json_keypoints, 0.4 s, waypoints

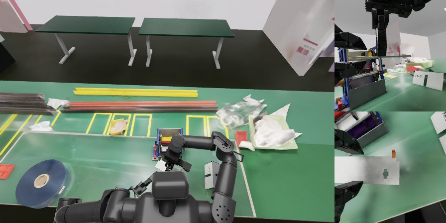R 297 -1 208, 5 8 -100, -91 42 -1, 65. L 259 80 213, 71 -71 2, 11 8 -99, 28. Camera -105 0 1324, 64 2 -77, 4 -100 1
{"right": {"points": [291.0, -11.4, 327.8, 335.1, -19.1, 208.7, 257.9, 16.2, 208.0]}, "left": {"points": [173.7, 164.7, 210.9, 261.2, 81.8, 189.5, 255.9, 77.9, 237.2]}}

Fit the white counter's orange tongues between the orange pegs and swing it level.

{"right": {"points": [290.9, -11.3, 327.8, 328.6, -16.2, 208.6, 264.3, 13.3, 208.0]}, "left": {"points": [196.0, 121.8, 211.2, 289.0, 46.9, 184.0, 287.0, 42.8, 233.1]}}
